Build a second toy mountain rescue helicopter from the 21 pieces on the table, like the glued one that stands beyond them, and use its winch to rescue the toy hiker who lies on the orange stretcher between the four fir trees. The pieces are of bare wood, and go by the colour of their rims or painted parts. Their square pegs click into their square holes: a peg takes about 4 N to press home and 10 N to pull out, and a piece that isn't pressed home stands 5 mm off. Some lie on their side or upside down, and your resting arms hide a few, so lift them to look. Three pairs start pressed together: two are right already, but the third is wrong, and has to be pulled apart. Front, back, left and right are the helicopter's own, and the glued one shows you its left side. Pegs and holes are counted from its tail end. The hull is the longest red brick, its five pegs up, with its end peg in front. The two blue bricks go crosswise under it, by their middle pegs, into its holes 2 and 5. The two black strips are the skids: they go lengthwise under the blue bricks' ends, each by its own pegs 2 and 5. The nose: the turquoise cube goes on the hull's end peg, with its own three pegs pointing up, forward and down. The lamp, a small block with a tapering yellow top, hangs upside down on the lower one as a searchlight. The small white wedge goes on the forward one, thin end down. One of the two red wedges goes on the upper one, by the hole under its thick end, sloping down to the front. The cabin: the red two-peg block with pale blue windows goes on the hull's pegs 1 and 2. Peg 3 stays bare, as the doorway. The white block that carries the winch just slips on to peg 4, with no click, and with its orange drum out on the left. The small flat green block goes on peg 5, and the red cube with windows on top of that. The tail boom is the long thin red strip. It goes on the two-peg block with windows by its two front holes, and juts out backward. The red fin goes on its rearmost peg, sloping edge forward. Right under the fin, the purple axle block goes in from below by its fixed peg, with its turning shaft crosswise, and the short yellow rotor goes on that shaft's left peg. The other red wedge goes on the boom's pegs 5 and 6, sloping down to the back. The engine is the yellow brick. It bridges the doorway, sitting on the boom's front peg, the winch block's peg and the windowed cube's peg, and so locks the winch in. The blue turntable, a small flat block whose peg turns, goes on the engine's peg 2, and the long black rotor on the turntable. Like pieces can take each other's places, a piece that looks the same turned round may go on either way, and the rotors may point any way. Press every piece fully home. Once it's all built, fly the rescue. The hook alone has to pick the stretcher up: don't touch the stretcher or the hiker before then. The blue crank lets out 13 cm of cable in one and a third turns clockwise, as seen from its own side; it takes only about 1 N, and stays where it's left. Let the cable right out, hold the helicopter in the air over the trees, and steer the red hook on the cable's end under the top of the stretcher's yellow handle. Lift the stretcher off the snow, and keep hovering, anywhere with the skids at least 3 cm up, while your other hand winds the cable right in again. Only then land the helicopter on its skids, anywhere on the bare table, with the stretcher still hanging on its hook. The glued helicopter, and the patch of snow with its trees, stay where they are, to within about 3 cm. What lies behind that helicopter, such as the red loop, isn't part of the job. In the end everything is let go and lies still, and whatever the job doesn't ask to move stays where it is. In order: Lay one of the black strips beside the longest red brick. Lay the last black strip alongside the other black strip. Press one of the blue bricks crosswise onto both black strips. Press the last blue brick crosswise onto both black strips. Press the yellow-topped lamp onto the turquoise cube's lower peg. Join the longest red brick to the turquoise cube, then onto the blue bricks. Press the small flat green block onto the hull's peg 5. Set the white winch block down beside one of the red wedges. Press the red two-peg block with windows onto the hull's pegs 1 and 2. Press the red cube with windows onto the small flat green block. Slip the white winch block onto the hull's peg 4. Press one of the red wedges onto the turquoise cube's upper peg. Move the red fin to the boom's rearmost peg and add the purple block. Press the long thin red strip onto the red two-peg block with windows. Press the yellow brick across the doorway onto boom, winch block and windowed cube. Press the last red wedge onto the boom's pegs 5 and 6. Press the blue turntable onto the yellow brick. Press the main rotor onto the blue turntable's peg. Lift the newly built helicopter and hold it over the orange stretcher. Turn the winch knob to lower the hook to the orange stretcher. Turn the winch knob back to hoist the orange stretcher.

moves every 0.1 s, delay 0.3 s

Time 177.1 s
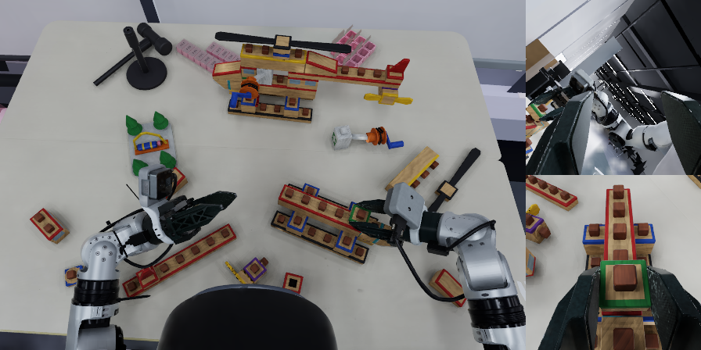C565 R542649300420550534540501592031e578626238 L491619295587452515470426439049e441644248

R500505498498501500490
R501505498
R500505498
R501505498
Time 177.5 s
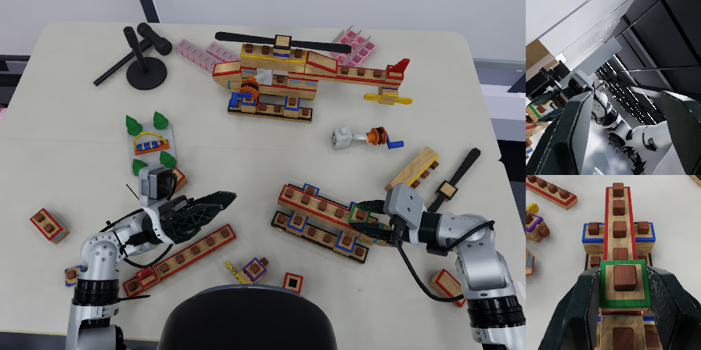C565 R542650300420550534540501592031e578626238 L491619295587452515470426439049e441644248

R500505498
R500505498
R500505498
R500505498
R500505498
R500505498
R500505498
R501504497
R501503497498500499490
R500503496498499499490
R499503496498498499490
R498503498498500499490
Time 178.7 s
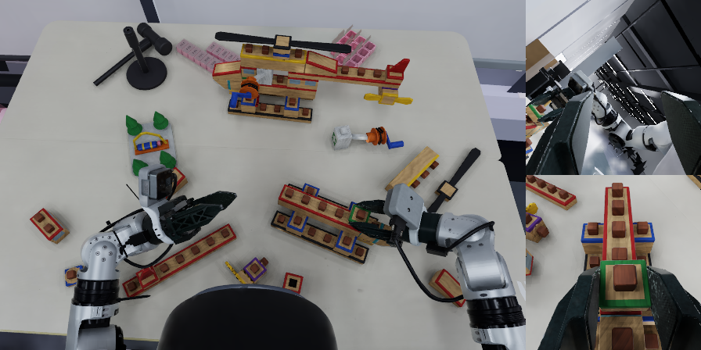C565 R542650300420550535540501592031e578627238 L491619295587452515470426439049e441644248

R498503500498503499490
R499500502500504500490
R500499503501503500490
R501498502500500500490
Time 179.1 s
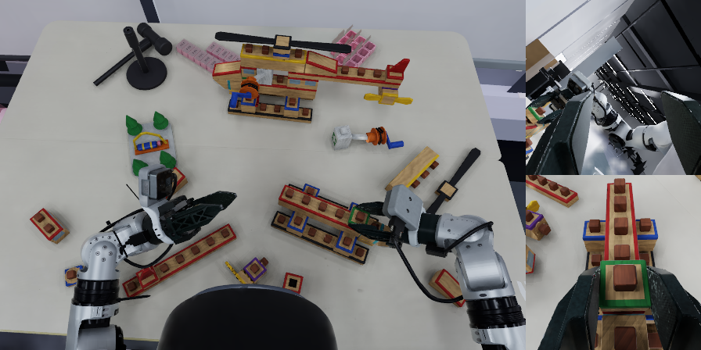C565 R542651300421551534541503591031e578626238 L491619295587452515470426439049e441644248

R502498502500497500490
R503498500500496500490
R503498499501496500490
R501498498502500500490
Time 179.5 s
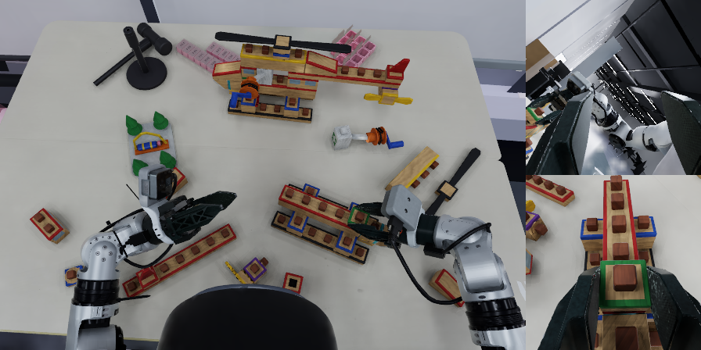C565 R542652300422552534542503591031e578627238 L491619295587452515470426439049e441644248

R500499498501504499490
R498498500501504499490
R497498501500503500490
R498499501500500500490
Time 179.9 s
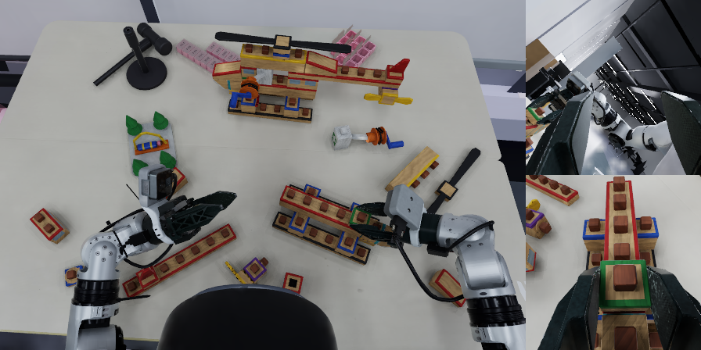C565 R542652299421551533541503591031e578626238 L491619295587452515470426439049e441644248

R499501501500498500490
hold
hold
hold
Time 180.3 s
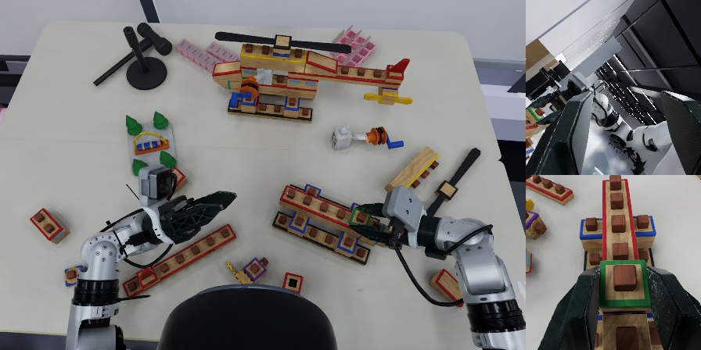C565 R542652299422552536543503590031e578626237 L491619295587452515470426439049e441644248

hold
R501503499499500500490
R502506499498501499490
R503509498497501498490
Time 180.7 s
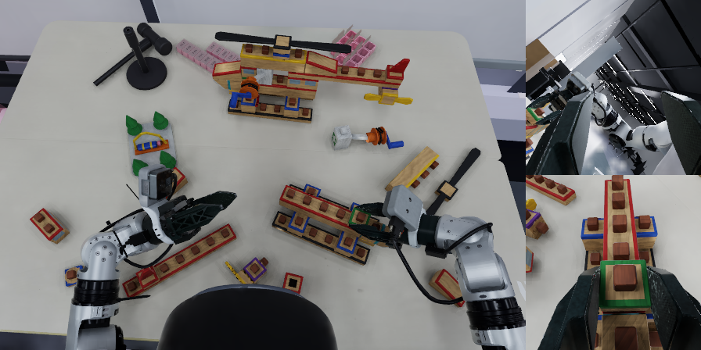C565 R542652300422552534542503591031e578626238 L491619295587452515470426439049e441644248

R504512498496502497490
R504511497498502497490
R505511497499502497490
R504510498496502497490
